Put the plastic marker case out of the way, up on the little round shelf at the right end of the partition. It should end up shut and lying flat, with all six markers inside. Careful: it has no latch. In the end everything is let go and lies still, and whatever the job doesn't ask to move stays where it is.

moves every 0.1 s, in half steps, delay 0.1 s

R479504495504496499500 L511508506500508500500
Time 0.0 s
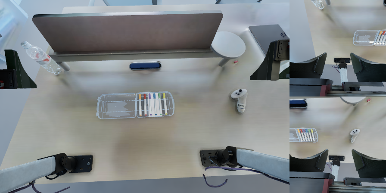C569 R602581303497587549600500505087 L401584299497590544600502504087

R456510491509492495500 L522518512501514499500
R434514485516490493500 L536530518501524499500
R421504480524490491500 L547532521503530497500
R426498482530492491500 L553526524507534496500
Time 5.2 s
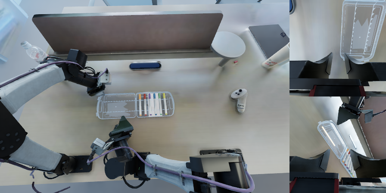C569 R471637276453516587549423541074 L449645319558581505507500400042

R486474497501502507500 L503490480496506498500
R489474497501502507500 L502488479496504498500
R492476497501502507500 L502488482
R492478497503502506500 L503488483
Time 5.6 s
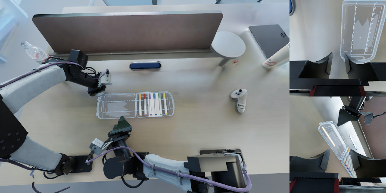C569 R470637276453516587549423541074 L449646319558581505506501400042

R492478497503502506500 L503488483
R492478497503502506500 L502488482
R492478497503502506500 L502488482
R492478497503502506500 L502490482496504498500
R492478497503502506500 L503490483
R492478497503502506500 L503488483
R493480496503502506500 L502488482
R496484496 L502488482
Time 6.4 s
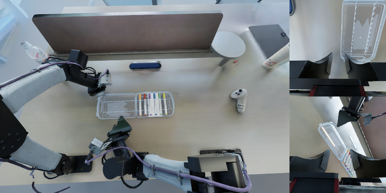C569 R469636276453515587549423540074 L449646319558581505506502400042

R500490497 L502488482494502497500
R501492499 L502488482494502497500
R501492501 L502488482494502497500
R501492501 L505488482494502497500
R501492501 L505488482494502497500
R501492501 L505490482494502497500
R501492501 L502490482494502497500
R501494501 L502490482
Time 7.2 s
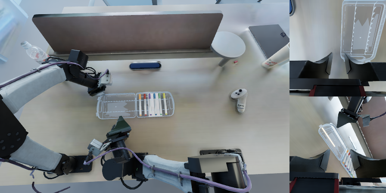C569 R469635276453515587550423540074 L449646319558581505506502400042

R500494500 L502490482494502497500
R500496500 L505488482494502497500
L505490482494502497500
L503490483
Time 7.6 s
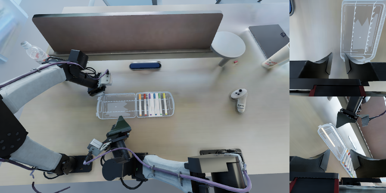C569 R469635276453514587551423539074 L449646319558581504505501400042

L503490486
L503488486
L503488486
L503488486
L505488487
L505488487
L505488490
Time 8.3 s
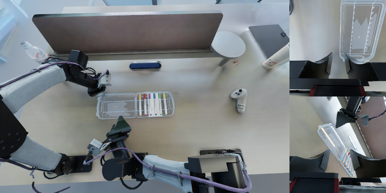C569 R469635276454514587551423539074 L449646318558582503505500400042

L505488490
L506488492
L504488493
L504490493
L504490493
L504490493
L504490493
L504490493
L504490493
L503492494
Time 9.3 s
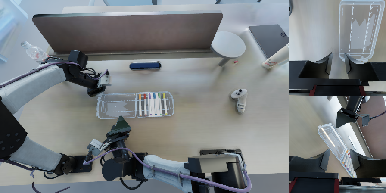C569 R469635276453514587551423539074 L449646318558581503505500400042

L502496496
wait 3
L506510500
L511520503
L514530503499500501495
L518540502499500501495
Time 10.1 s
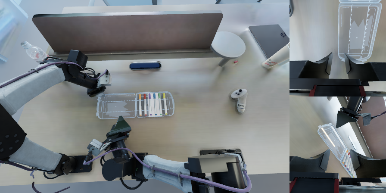C569 R469635276453514587551423539074 L450645317559581502505499400042

L520548506501500501495
L518554508
L514548512
L512548513
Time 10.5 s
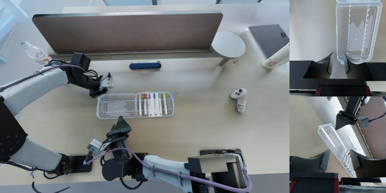C569 R469635276453514587551423539074 L452647316559581501503500400036

L511550512
L511554509
L510552507496498504500
L507538507
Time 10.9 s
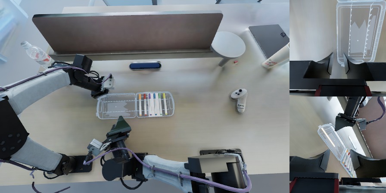C569 R469635276453514587551423539074 L453650316559580502503501400036

L504524507497496503500
L501522507
L503522509
L504522510
L504522510
L504522510
L502520511
L504522510
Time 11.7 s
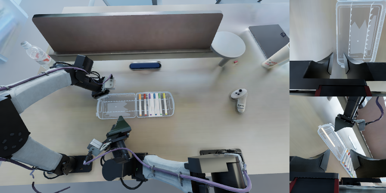C569 R469635276453514587551423539074 L453651316559581502503500400036

L503520509
L501522507
L501522504
L501522504
L501522504
L501522504
L501526507497498503494
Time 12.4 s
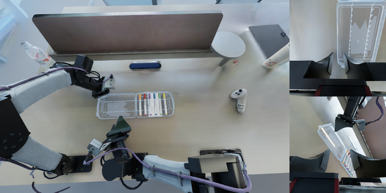C569 R469635276453514587551423539074 L453651316559580502504500400036

L501530507497500503494
L500528506499500501490
L500526506500500503493
L500526506500500503491
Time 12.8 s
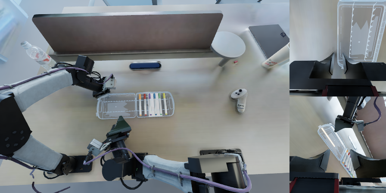C569 R469635276453514587551423539074 L454652316560580502504499400027

L498526507500500503495
L498526507
L497526506
L497526506
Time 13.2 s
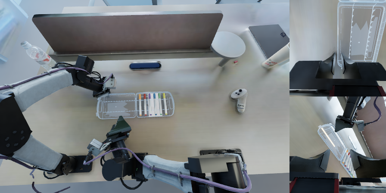C569 R469635276453514587551423539074 L454652316560580502505498400021

L497526506
L497524506
L497526506
L497524506
L497524506
L497524506
L497524506501502504494
L497524506501502504494
L496526507501502504489
L496524507501502504491
L494526505503502506493
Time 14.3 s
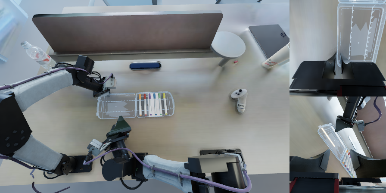C569 R469635276453514587551423539074 L454652316561579502505498400009

L491526505501502507495
L491526503500502508495
L490526501500502508500
L490526501500502508500
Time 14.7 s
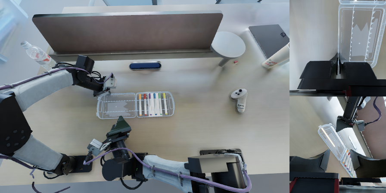C569 R469635276453514587551423539074 L455652317561579502505499400002

L490526501500502508500
L490518501500502508504
L490512501500502508500
L490512501500502508500
L490512501500502508500
L490512501500502508500
L490512501500502508500
L491512503500502508500
L493510504501502507500
L493510504500502506500
L491510503500500506500
L491510503500500506500
L493510501500500506500
L491510503500500506500
L491510503500500506500
L493510501500500506500
L496500501500500508500
L499490499498500510500
L497484497498500518500
L495478494495500527500
L488474490492498532500
L484472485489496535500
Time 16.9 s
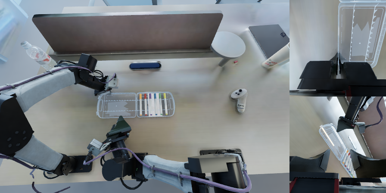C569 R469635276453514587551423539074 L456651318556583502503501400002

L478472482487496536500
L477472481487496536500
L474472478487494539500
L472468476487494542500
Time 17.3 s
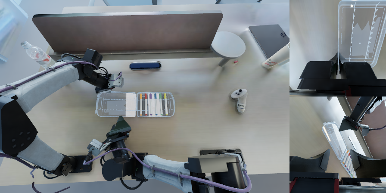C569 R469635276453514587551423539074 L456647319544590501502500400002

L472464476489494543500
L470462476489494543500
L468460475489492543500
L467460476489492543500
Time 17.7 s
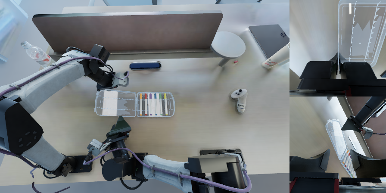C569 R469635276453514587551423539074 L457643319530595501501500400002

L465460475490492545500
L463458475489492546500
R488510508499498496510 L463458475489492546500
R477520519499498493510 L461456473490492548500
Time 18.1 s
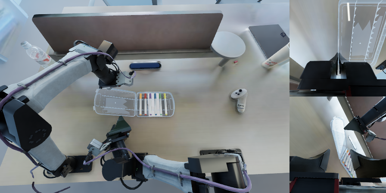C569 R469634276453514587551424539075 L458638319515599501500500400002

R466530531499496490507 L460466472490492539500
R465554538498494483500 L457474472489492529500
R469574548498494474500 L460474477494492517500
R470576556498494474500 L469468485498492507500
